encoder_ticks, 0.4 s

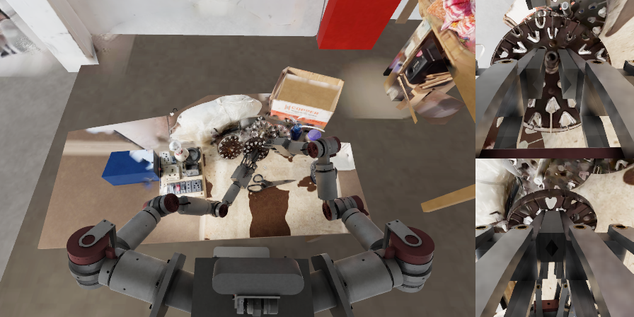R joints 145 -92 -83 -70 14 90 49, 559 -109 127, 46 39 -80, -38 -72 -58, 0. L joints 31 101 44 -43 21 61 -98, 541 -60 77, 88 -46 -15, -42 -56 -72, 13. Camera -2 38 1191, 42 0 -91, 0 -100 1
3701,1000,1105,1255,2202,3069,2602,0,2401,3194,2552,1553,2287,2737,928,13

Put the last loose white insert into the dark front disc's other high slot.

3588,1022,1063,1106,2241,3038,2526,26,2401,3194,2552,1553,2287,2737,928,8
